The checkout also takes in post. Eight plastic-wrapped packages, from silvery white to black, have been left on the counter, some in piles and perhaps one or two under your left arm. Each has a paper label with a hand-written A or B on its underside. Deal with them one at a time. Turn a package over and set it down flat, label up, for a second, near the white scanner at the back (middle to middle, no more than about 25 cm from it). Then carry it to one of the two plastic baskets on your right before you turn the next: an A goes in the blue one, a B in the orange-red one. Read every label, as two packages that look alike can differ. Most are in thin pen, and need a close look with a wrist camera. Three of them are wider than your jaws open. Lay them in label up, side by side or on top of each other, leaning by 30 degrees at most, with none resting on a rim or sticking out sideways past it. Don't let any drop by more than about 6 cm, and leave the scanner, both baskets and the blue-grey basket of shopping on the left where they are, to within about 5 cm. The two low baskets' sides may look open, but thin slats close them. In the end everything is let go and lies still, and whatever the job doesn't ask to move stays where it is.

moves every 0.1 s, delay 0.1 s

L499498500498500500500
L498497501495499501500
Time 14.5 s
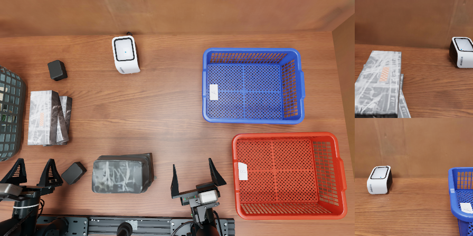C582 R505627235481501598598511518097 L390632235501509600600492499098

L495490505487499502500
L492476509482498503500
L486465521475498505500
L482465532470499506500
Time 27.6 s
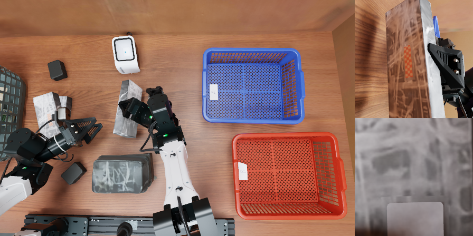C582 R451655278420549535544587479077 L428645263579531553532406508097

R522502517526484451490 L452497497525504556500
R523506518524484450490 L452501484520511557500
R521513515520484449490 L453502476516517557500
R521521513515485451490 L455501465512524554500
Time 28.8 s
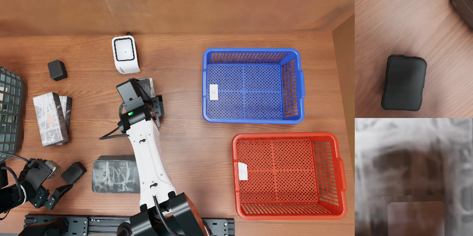C582 R465667285489592536599506514077 L397651218524595519580492440097

R505521491498498493490 L490501492500509508500
R505519490498498493521 L492500497500505505500
R504516490498498494521 L494500497500503503500
R504514490498498494518 L495500498500501503500
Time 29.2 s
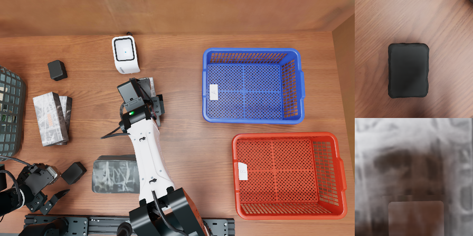C582 R465669286490592537599505514079 L395651216520596517573497432097

R504515489498498494500 L496500498
R504515489498498494500 L497500498
R504515488497498494500 L498500499
R504512490497498495500
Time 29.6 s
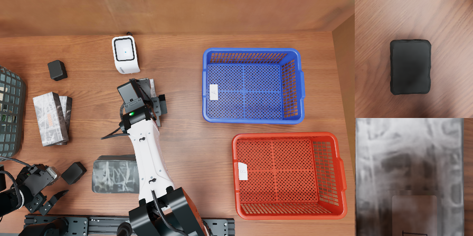C582 R465670285491592538599504514096 L393651215518597517573499431097

R503508494498499496500
R503506496498499497500
R500503498
R498500501
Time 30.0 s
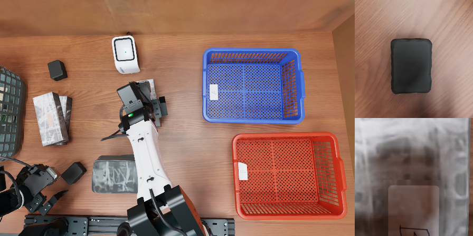C582 R466672283494593536599500516096 L393651215517597517573499431097

R497497504
R495494506
R493490509
R492488511503500502500
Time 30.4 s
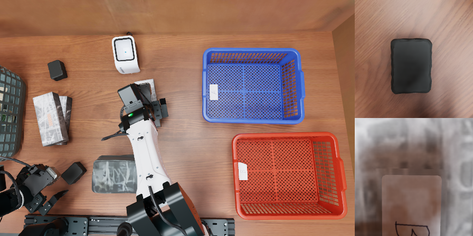C582 R466674282496594533599499516096 L393651215517597517573499431097

R492487512504501503500
R493488510504501502500
R494489510503501502500
R494489510503501502500
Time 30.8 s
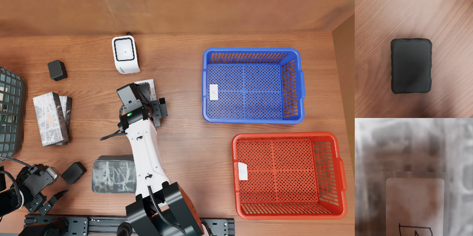C582 R466674282496594533599498517096 L393651215517597517573499431097

R494489510503501503500
R496491508503501502500
R497494504
R498496503
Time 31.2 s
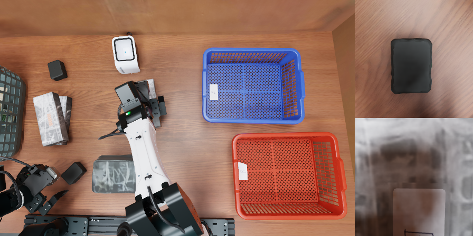C582 R465672284495594535599499517096 L393651215517597517573499431097

R499497502
R499497502
R499497501
R499498501
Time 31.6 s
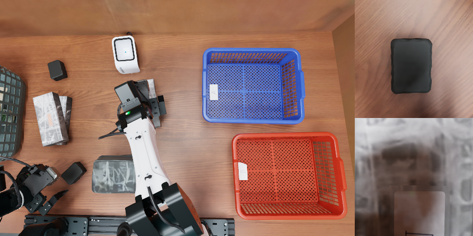C582 R465671284495594535599499516096 L393651215517597517573499431097

hold
hold
hold
hold
R500499500500499500460
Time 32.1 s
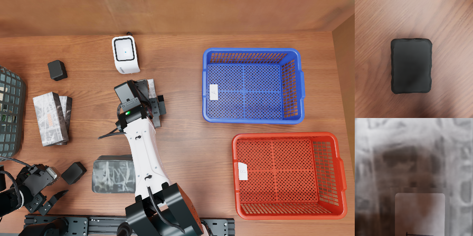C582 R465671284495593536599499516096 L393651215517597517573499431097

R500499500500499500460
R500499500500499501460
R499499499499499501460
R499499499499499501460
